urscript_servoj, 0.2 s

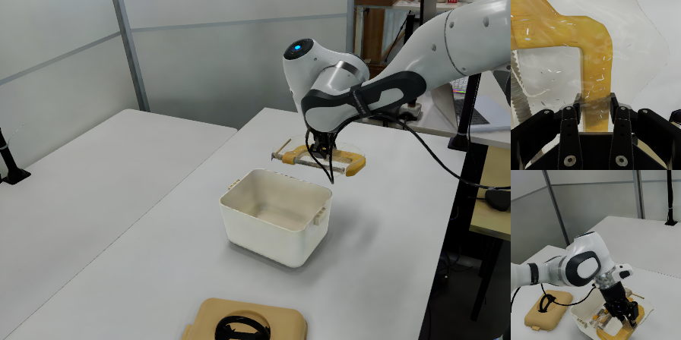R joints -5 5 -6 -112 -24 116 -5, 550 -200 178, -6 -37 -93, 8 -93 36, 38. Camera 138 710 787, 49 -67 -55, -83 -55 -7
servoj([-0.0936, 0.0836, -0.1107, -1.9557, -0.4271, 2.0277, -0.0875])
rq_move(145)

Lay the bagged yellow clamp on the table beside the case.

servoj([-0.1303, 0.0259, -0.1428, -2.0573, -0.4160, 2.1056, -0.1349])
rq_move(255)
